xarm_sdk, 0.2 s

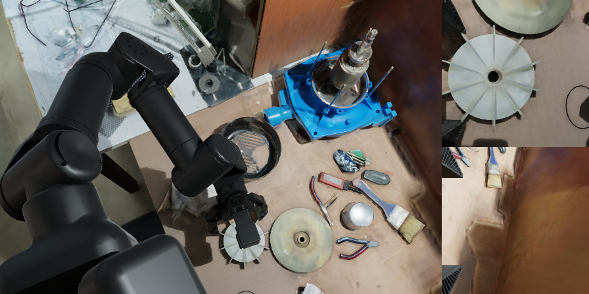R 485 -321 183, 78 24 -58, 29 -96 -1, 108. L 243 69 -20, -4 -35 -94, -100 10 0, 108. Camera 171 21 1064, 10 23 -97, 91 -41 0
right.set_servo_cartesian([484.9, -320.7, 182.6, -178.8, -54.4, 16.0])
right.set_gripper_position(850)
left.set_servo_cartesian([242.7, 68.7, -19.7, 179.7, -20.7, -95.3])
left.set_gripper_position(850)

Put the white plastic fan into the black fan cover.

left.set_servo_cartesian([242.6, 68.9, -20.0, 179.8, -20.7, -95.5])
left.set_gripper_position(836)
